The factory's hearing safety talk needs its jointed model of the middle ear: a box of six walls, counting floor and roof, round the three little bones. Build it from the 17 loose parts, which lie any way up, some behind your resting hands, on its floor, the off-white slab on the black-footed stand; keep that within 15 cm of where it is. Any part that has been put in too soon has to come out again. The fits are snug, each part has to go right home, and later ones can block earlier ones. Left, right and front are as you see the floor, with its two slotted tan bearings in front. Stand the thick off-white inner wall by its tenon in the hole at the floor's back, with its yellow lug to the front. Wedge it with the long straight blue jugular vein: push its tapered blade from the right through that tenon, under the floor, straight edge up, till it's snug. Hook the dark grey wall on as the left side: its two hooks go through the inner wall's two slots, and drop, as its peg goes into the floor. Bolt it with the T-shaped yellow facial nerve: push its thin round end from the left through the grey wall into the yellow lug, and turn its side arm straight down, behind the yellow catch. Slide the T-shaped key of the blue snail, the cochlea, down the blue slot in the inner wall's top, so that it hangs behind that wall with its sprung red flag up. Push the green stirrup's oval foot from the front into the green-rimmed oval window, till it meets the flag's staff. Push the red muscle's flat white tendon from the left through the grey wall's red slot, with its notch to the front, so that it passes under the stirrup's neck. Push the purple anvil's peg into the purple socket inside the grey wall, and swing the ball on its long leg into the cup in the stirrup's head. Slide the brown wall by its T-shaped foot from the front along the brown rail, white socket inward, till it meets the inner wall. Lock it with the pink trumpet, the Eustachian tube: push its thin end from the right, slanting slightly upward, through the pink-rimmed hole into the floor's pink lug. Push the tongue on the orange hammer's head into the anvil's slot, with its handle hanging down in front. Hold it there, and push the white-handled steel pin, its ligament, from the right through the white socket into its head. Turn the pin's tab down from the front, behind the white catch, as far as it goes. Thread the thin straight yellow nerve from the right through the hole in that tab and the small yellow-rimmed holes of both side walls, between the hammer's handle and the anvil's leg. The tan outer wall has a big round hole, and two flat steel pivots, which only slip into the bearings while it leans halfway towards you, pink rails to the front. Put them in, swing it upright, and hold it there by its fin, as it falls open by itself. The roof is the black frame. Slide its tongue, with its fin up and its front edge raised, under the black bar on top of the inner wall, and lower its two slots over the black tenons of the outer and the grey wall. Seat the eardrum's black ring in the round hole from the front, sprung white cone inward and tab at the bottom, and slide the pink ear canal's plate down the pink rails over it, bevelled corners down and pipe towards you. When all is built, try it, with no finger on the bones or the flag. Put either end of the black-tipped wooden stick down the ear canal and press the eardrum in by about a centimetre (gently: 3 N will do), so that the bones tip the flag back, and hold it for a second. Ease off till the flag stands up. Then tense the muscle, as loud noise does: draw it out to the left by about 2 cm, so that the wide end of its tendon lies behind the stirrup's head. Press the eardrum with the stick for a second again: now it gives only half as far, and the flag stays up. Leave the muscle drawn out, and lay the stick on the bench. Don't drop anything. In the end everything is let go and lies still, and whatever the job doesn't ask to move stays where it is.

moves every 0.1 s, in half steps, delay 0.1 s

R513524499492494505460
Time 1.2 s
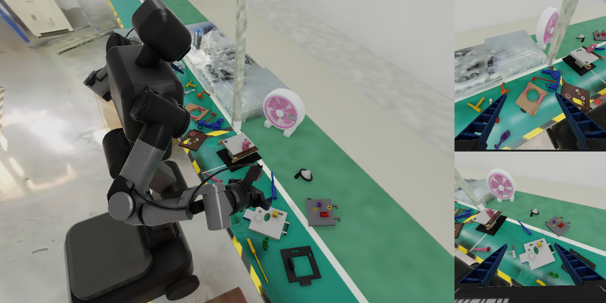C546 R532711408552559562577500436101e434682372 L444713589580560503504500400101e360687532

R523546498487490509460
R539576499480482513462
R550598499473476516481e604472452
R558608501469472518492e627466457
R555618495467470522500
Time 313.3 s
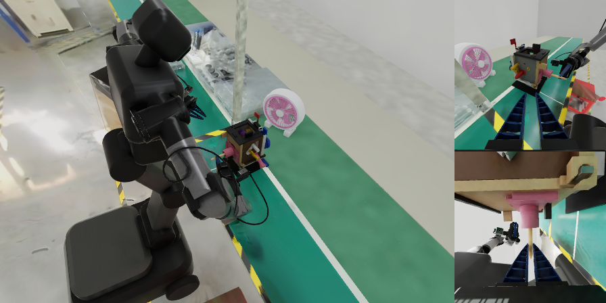C546 R491740473473501596500600499008e490683379 L476722519584528453452498413018e389650585

R508500505
R510498506
R510498506
R508498505
R508498505
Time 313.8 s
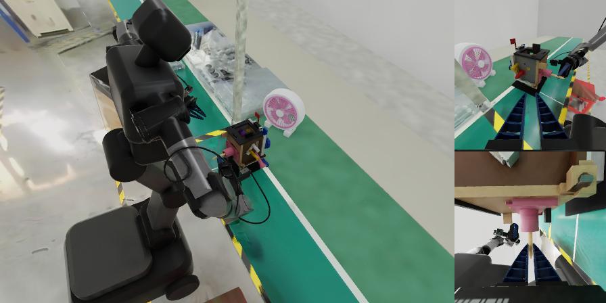C546 R492740474473501596500600499008e491683380 L476722519584528453452498413018e389650585

R510498506
R508498505
R505498503
hold
hold
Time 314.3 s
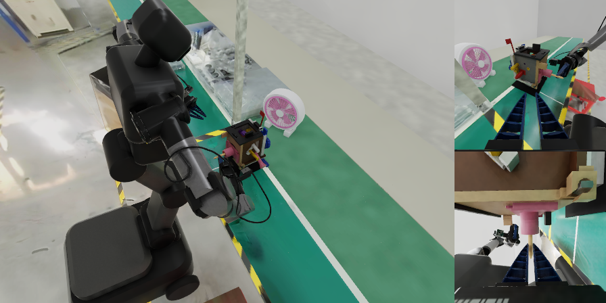C546 R493740474473501596499600499008e491683381 L476722519584528453452498413018e389650585

hold
hold
hold
hold
hold
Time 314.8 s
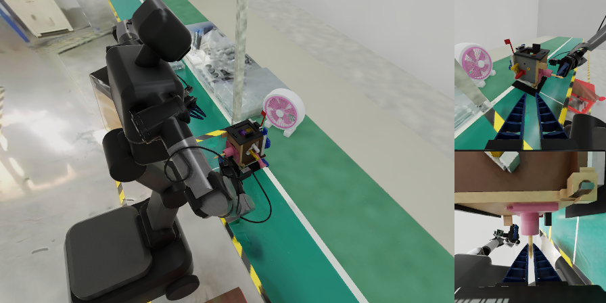C546 R493740475473501596500600499008e491683381 L476722519584528453452498413018e389650585

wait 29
R497500498
R492500495
R488500493
R488502490501500503493
R488504490
R485506490
R485504490
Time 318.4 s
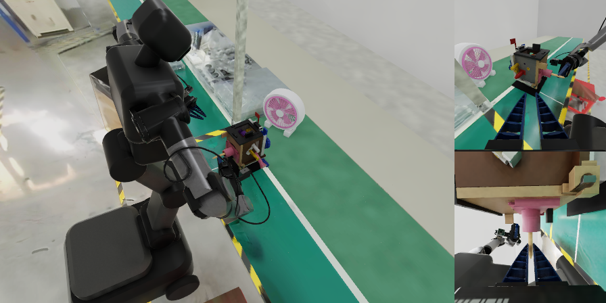C546 R492739474474499596499600500008e491683380 L476722519584528453452498413018e389650585

R483504489
R488504493
R490504494
R493504496
R493504496
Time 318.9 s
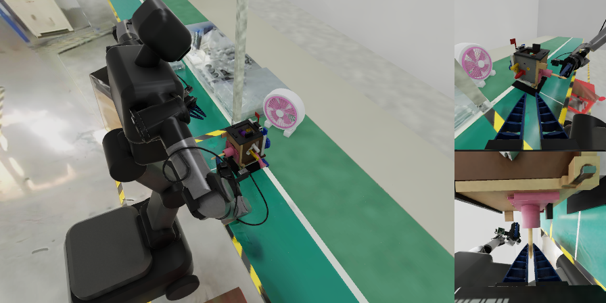C546 R491739473474499596499600500008e490683379 L476722519584528453452498413018e389650585

R493504496
R493504496
R493504496
R493504496
R493504496
R493504496
R495502497
R497502498
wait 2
L509504496487492501531
L519508493473486504531
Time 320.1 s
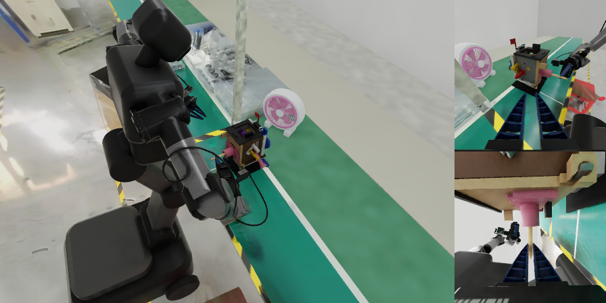C546 R490740472474500596499600500008e490683379 L477722519584527453452496412024e389652584

L527516491457478508519
L533520490447474509500
L531522489442472509500
L529520488442472509500
L526522488441474507500
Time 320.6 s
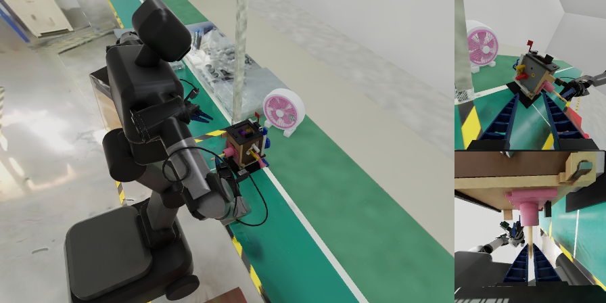C546 R490740472473500596499600500008e490683379 L484725517592515463473455415049e391667580

L526522488441474507500
L526526488442474506500e495572452
L528526489440476505500e495570445
L530526493441474503500
L533526493441474503500
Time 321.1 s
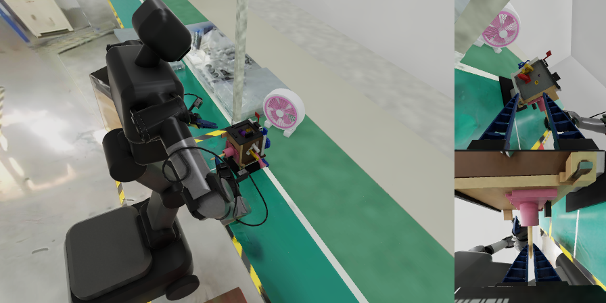C546 R490740472473500596499600500008e489683379 L491731515598505480494415448049e392685569

L530526490444478502500
L530524493450478501500
L534524495455480500500
L536520495458484499500
L548512499477490499500
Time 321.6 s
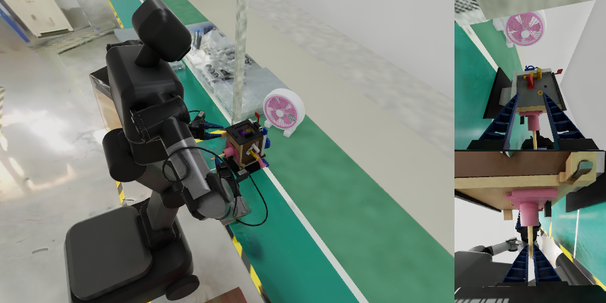C546 R490740472473500596499600500008e489683379 L499738513600501498501400493049e396697556

L558502501493496500500e525518476
L540496504e511510486
L513496506
hold
hold
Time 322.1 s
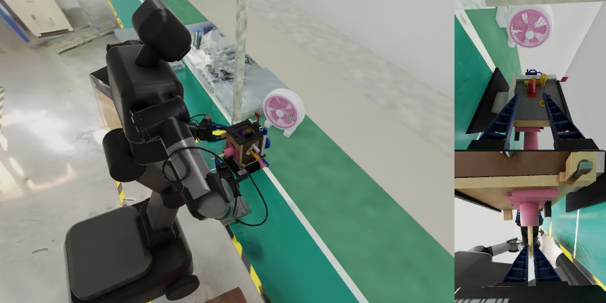C546 R490740472473500596499600500008e489683379 L507739513600502501502400500049e400701552

hold
L521498504
L541498507502502501500
L549496505
L547496504
L529498499501500498460
